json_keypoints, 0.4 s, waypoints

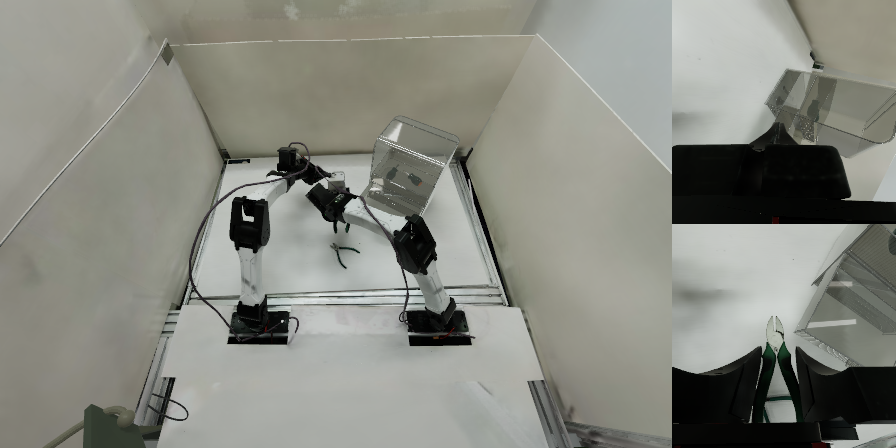R 402 14 131, 78 -18 -60, -8 -98 19, 42. L 555 82 150, 61 -63 -47, 25 -41 88, 0. Camera -182 20 954, 52 2 -85, 0 -100 -2
{"right": {"points": [308.4, 35.9, 203.5, 404.2, 44.2, 125.3, 399.0, -16.7, 137.3]}, "left": {"points": [481.7, 158.2, 207.2, 557.8, 78.2, 159.2, 552.7, 86.3, 141.7]}}

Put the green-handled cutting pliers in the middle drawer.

{"right": {"points": [312.0, -23.6, 252.1, 410.5, -2.0, 186.3, 415.1, -21.2, 189.8]}, "left": {"points": [481.7, 158.2, 207.4, 557.9, 78.1, 159.5, 552.8, 86.3, 141.9]}}
